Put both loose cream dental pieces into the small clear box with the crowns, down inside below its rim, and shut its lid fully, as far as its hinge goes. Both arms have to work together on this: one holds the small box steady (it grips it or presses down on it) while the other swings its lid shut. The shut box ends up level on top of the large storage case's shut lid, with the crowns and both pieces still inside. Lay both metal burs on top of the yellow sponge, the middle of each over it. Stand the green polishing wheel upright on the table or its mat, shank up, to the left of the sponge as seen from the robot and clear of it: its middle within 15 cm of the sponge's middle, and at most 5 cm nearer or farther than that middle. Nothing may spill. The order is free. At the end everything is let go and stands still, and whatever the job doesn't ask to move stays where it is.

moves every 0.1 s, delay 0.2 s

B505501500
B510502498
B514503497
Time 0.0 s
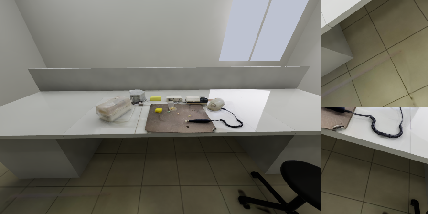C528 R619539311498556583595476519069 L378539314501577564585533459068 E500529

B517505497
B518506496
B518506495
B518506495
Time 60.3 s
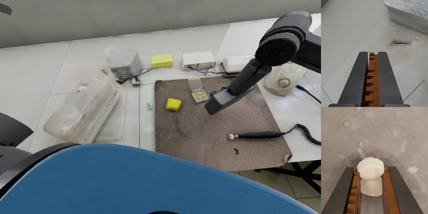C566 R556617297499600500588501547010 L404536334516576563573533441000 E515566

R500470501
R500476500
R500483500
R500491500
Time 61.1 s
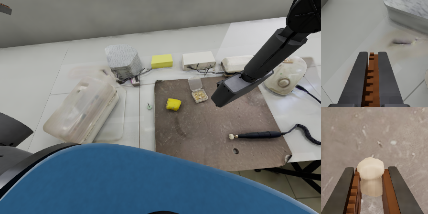C566 R556602298499600500588500547010 L404536334516576563573533441000 E515566

R479515537504510503500
R470523551506515503500
R476520538505512502500
R489509513502504501500
R498502502
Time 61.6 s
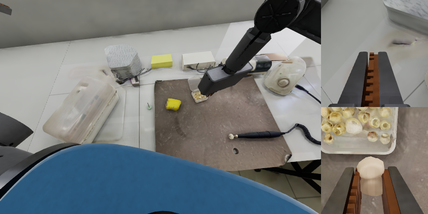C566 R547608313496600507594501533010 L404536334516576563573533441000 E515566

hold
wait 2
R500510499
R500527497
R500529496
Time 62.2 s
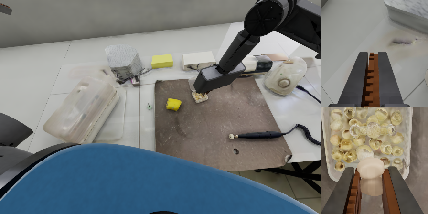C566 R546611315496600508595502531010 L404536334516576563573533441000 E515566

R500514498
R500503500
R501505500
hold
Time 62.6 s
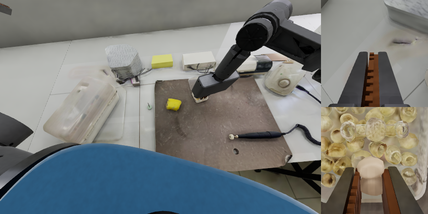C566 R546618314495600508595502531010 L404536334516576563573533441000 E515566

hold
hold
R500501500500499500514
hold
R501501500500500500495
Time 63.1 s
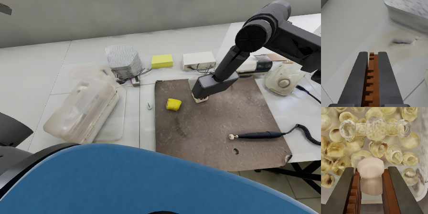C566 R545618314495600508595502531014 L404536334516576563573533441000 E515566

R500500500500500500500 B500500500
R500500500500500500506
R502502500500499499508
R501500501
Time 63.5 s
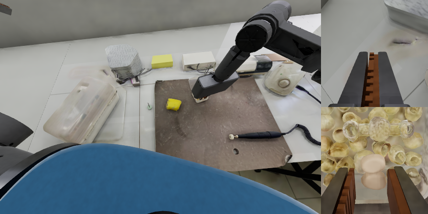C566 R545618314495600508595502531018 L404536334516576563573533441000 E515566

hold
hold
hold
hold
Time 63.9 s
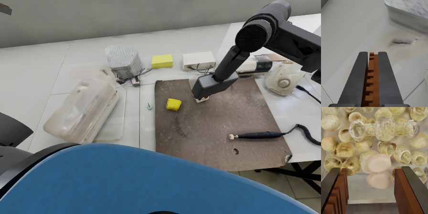C566 R545618314495600508595502531023 L404536334516576563573533441000 E515566

R500498500500500500539
R500497500500500500539
R500495500500500500496
R500493499500500501493
R500492500500500501493
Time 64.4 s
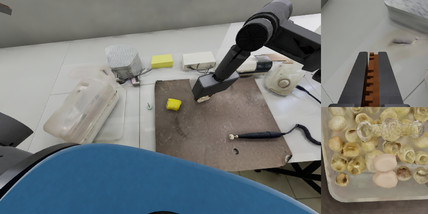C566 R546617314496600508595501531056 L404536334516576563573533441000 E515566

R500491500500500500493
R499487500500500500493
R500483500500501500493
R500483500500500500507
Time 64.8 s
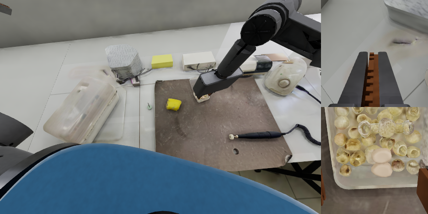C566 R546614314495600508595502531046 L404536334516576563573533441000 E515566

R500484500500500500509
R500485500500500500515
R499486500500500500513
R499490500499500500509
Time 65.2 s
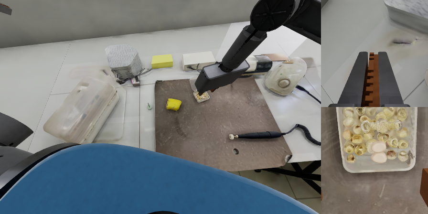C566 R546606314496600509595502531054 L404536334516576563573533441000 E515566

R500493500499500500507
R500497500
hold
hold
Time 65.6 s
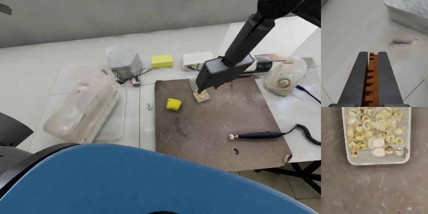C566 R546602314496600508595502531068 L404536334516576563573533441000 E515566

hold
R501502501501500500500
R504506504503501499500
R509510506506502498500
R512513508508502499500
R513515509510501499500
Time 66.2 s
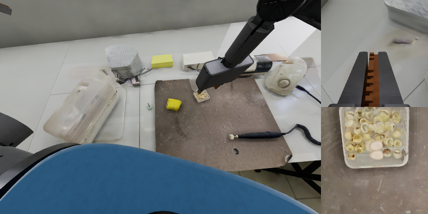C566 R547603315497599511595500530068 L404536334516576563573533441000 E515566

R513516508512501499500
R511515507514501501500
R508513505514500503500
R504510501514498504500
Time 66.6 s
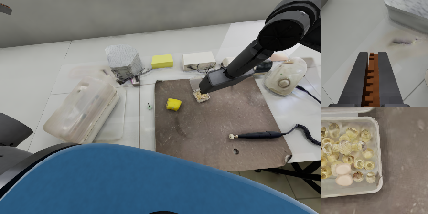C566 R552609318498596528596494528068 L404536334516576563573533441000 E515566

R500506497514497505500
R495503493513497506500
R492501490512496507500
R491499488510496507500
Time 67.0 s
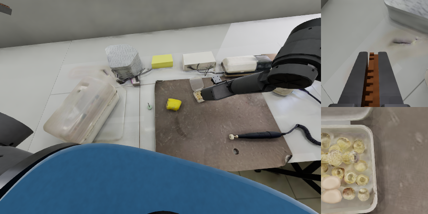C566 R552612318490587548596494529068 L404536334516576563573533441000 E515566

R491498488507497507500
R492498490505497505500
R496499494503498503500
R499500498
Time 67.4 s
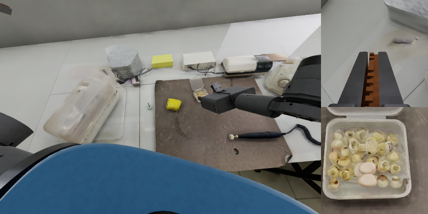C566 R548612313479578559594500534068 L404536334516576563573533441000 E515566

hold
hold
hold
hold
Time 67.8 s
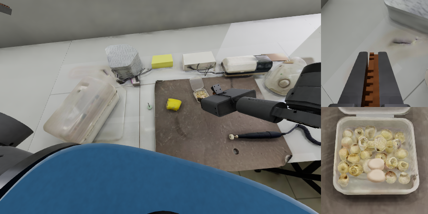C566 R547611312477577560594501535068 L404536334516576563573533441000 E515566

R502507498
R505519493500499500500
R506522491
R503511495
R501503499
hold
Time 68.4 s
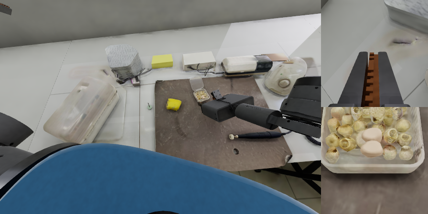C566 R549617309477577560593501536068 L404536334516576563573533441000 E515566

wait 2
R497501506
R493504518
R492505519
R496503508
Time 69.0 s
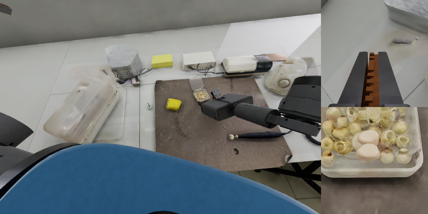C566 R549618312477577560594501535068 L405536334516576563573533441000 E515566

R499501501
hold
hold
hold
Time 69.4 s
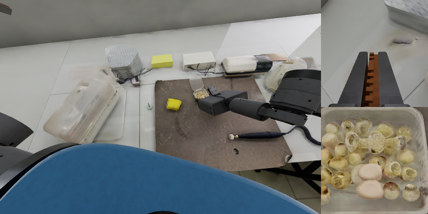C566 R547619315477577560594501535068 L404536334516576563573533441000 E515566

R500501500500500500495
R500501500500500500495
R500501500500500500492
R500501500500500500492
R500500500500500500492
R500500500500500500492
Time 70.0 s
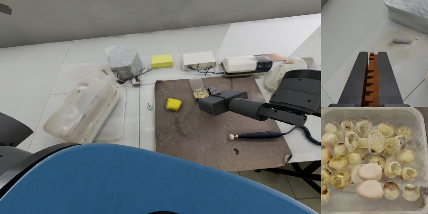C566 R547619315477577560594501535060 L404536334516576563573533441000 E515566

R500501500500500500492
R500501500500500500495
R500500500500500500506
hold
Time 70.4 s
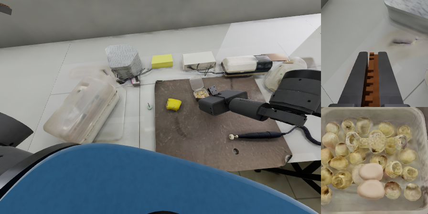C566 R547619315477577560594501535058 L404536334516576563573533441000 E515566

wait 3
L503500502
L509500506498498498500
L518499512497497495500
L528499518496496493500
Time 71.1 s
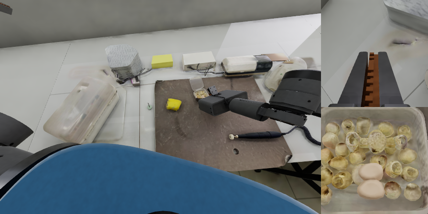C566 R547619315477577560594501535058 L405536335516577562574533441000 E515566

L537500522494494492500
L546503525492493490500
L556508528491492489500
L566515529489491488500
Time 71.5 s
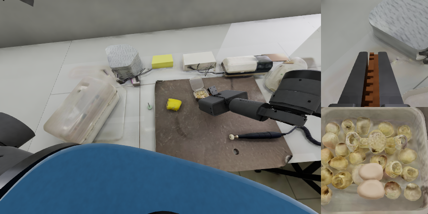C566 R547619315477577560594501535058 L419535343521579558582518446000 E515566

L574522527488491487500
L580530524487490486500
L585538520485489486500
L589545514483489486500
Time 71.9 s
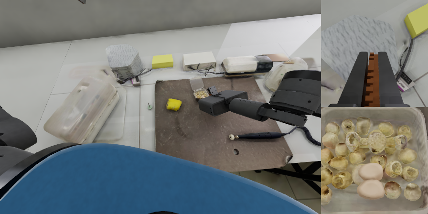C565 R547619315477577560594501535058 L449542356530583548591492459000 E515566

L590550506482489486500
L589554498482489487500
L585555490481489488500
L580555482481489488500
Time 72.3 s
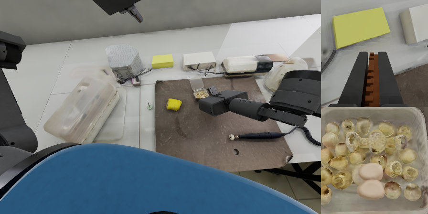C565 R547619315477577560594501535058 L487562361541585533591462483000 E515566

L573551477482490490500
L563545475484491492500
L553539474486492493500
L542532476488494494500
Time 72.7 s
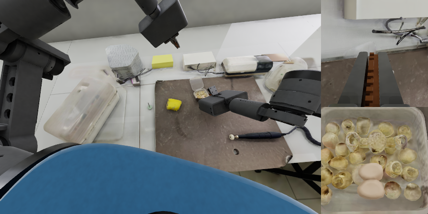C566 R547619315477577560594501535058 L520584354552584518583446511000 E515566

L530522482491495496500
L517512488495497498500
L506505495
hold
